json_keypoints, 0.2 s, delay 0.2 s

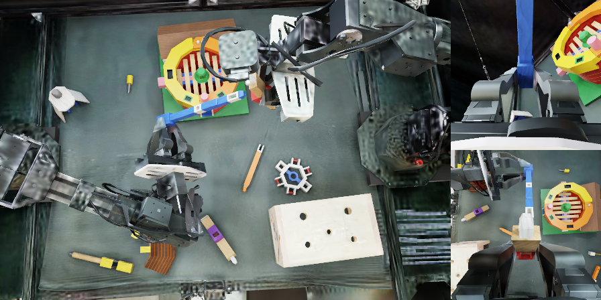R 30 -102 339, -1 35 -94, 100 2 0, 22. L 27 77 214, 97 21 -16, 1 -62 -78, 17. Camera -191 -26 901, 23 -2 -97, -5 -100 0
{"right": {"points": [31.0, -144.1, 451.8, 9.5, -102.5, 339.4, 51.1, -101.4, 339.6]}, "left": {"points": [-88.9, 52.0, 232.4, 27.2, 65.4, 199.1, 26.8, 88.6, 228.2]}}

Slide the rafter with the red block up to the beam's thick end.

{"right": {"points": [31.5, -143.5, 456.4, 20.7, -99.1, 344.9, 40.7, -98.6, 345.0]}, "left": {"points": [-88.9, 52.0, 232.3, 27.0, 70.7, 205.7, 26.9, 83.2, 221.4]}}
